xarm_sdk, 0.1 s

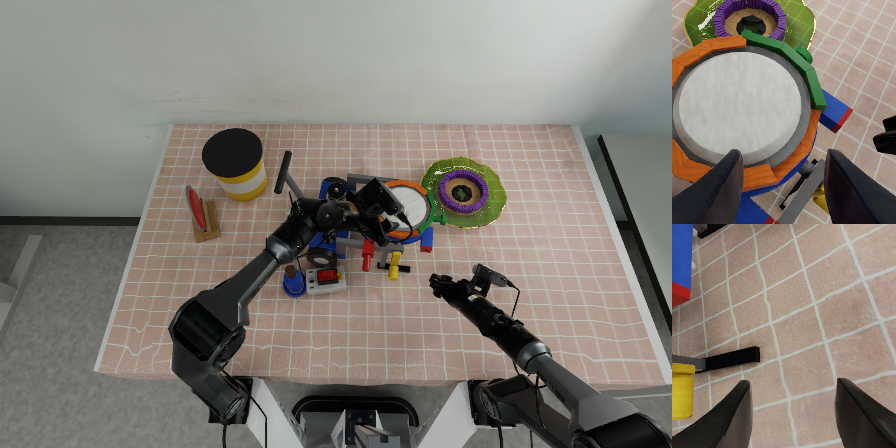R 256 -207 77, 64 24 -73, -21 -86 -47, 45. L 350 -58 233, 32 -65 -69, -87 -49 7, 44. Camera -42 36 947, 47 2 -88, 1 -100 -2
right.set_servo_cartesian([255.5, -206.6, 77.2, -147.6, -29.8, -30.9])
right.set_gripper_position(374)
left.set_servo_cartesian([349.7, -58.0, 233.0, 174.3, -46.4, -56.4])
left.set_gripper_position(370)

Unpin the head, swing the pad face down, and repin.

right.set_servo_cartesian([262.4, -169.7, 80.3, -142.0, -30.7, -34.2])
right.set_gripper_position(386)
left.set_servo_cartesian([326.3, -42.7, 229.2, 164.7, -43.4, -45.6])
left.set_gripper_position(332)
